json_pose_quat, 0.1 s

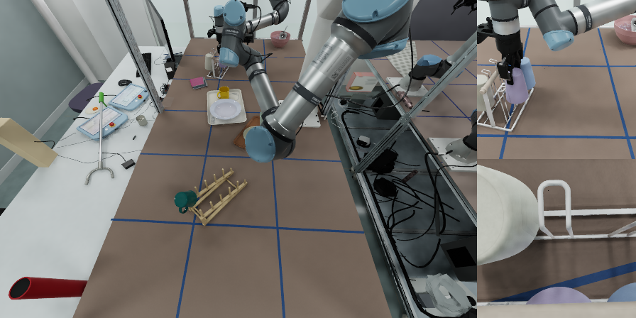R 570 -541 143, -1 1 -100, -26 -97 0, 62. L 414 36 483, -2 -77 -64, -100 2 0, 88. Camera 377 1048 914, 2 -57 -82, -100 -3 -1
{"right": {"position": [0.570, -0.541, 0.143], "rotation": [0.003, -0.991, 0.131, 0.003], "gripper": 0.062}, "left": {"position": [0.414, 0.036, 0.483], "rotation": [0.305, 0.633, -0.646, 0.298], "gripper": 0.088}}

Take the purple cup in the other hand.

{"right": {"position": [0.570, -0.541, 0.199], "rotation": [0.004, -0.991, 0.131, 0.003], "gripper": 0.023}}
